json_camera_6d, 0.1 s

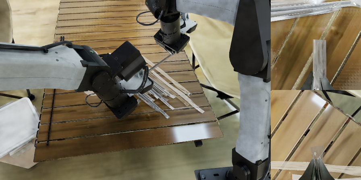R 136 -142 696, 22 34 91, 71 58 -39, 5. L -26 53 566, 24 39 89, 62 65 -45, 7. Camera 551, 5 -60 -80
{"right": {"position": [0.136, -0.142, 0.696], "rotation": [0.663, -0.739, 0.116, 0.715, 0.580, -0.390], "gripper": 0.005}, "left": {"position": [-0.026, 0.053, 0.566], "rotation": [0.749, -0.658, 0.083, 0.617, 0.645, -0.451], "gripper": 0.007}}

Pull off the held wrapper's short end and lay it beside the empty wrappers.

{"right": {"position": [0.136, -0.142, 0.696], "rotation": [0.664, -0.739, 0.115, 0.714, 0.581, -0.390], "gripper": 0.000}, "left": {"position": [0.064, 0.056, 0.578], "rotation": [0.743, -0.658, -0.118, 0.530, 0.687, -0.497], "gripper": 0.005}}
